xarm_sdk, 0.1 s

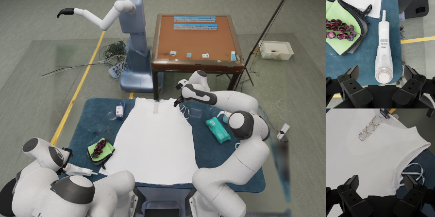R 636 -98 138, -5 39 -92, 70 -64 -31, 85. L 158 571 181, 3 -1 -100, -99 14 -3, 85. Camera -118 -31 1212, 55 4 -83, 3 -100 -2
right.set_servo_cartesian([635.6, -97.9, 138.2, -161.4, -13.9, 42.8])
right.set_gripper_position(846)
left.set_servo_cartesian([157.5, 571.0, 181.3, -178.2, -0.2, -98.1])
left.set_gripper_position(848)

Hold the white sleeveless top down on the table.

right.set_servo_cartesian([635.7, -97.9, 138.2, -161.4, -13.9, 42.7])
right.set_gripper_position(850)
left.set_servo_cartesian([152.1, 572.3, 186.4, -179.8, 0.0, -97.2])
